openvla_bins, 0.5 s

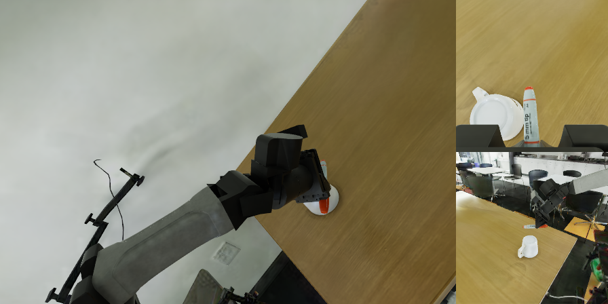R 214 83 487, 69 -14 71, 68 -24 -70, 18. Camera 547, -71 -54 -46

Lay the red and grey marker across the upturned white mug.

112 120 172 133 133 131 0
